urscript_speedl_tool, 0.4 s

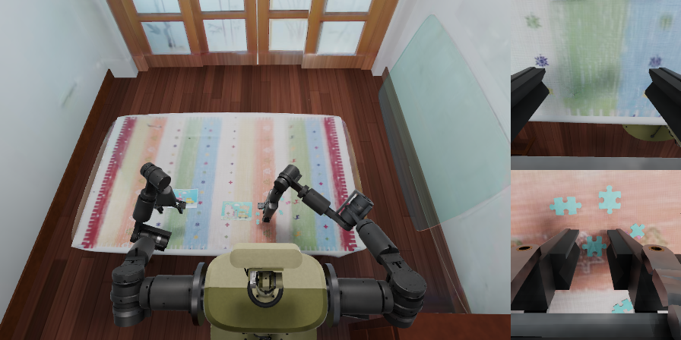R 20 1304 526, -17 98 2, 11 -1 99, 24. L -412 1218 513, -1 100 -7, 100 1 -1, 78. Camera 1331, -2 86 52, 100 2 0

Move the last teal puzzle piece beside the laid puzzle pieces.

speedl(in_tool([-0.122, 0.060, -0.088, 0.02, -0.32, 0.00]), a=5) # right
rq_move(65) # right
speedl(in_tool([0.000, 0.000, 0.000, 0.00, 0.00, 0.00]), a=5) # left
rq_move(0) # left
